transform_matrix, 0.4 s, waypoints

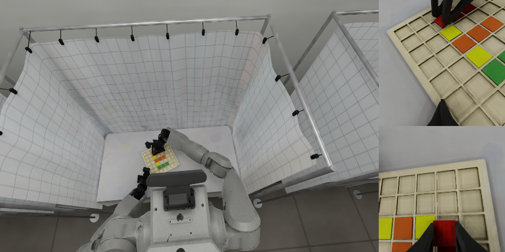R 495 200 23, -37 55 -75, 92 35 -19, 22. L 360 236 19, 77 -13 -62, -25 -96 -10, 0. Camera 37 -30 1355, 44 -3 -90, -7 -100 0
right matrix: -0.160 0.915 -0.370 0.495 0.758 0.354 0.549 0.200 0.633 -0.193 -0.750 0.023; gripper: 0.022
left matrix: 0.585 -0.250 0.772 0.360 -0.235 -0.963 -0.133 0.236 0.776 -0.104 -0.622 0.019; gripper: 0.000

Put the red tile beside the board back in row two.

right matrix: -0.157 0.918 -0.363 0.500 0.761 0.347 0.548 0.200 0.629 -0.190 -0.754 0.018; gripper: 0.016
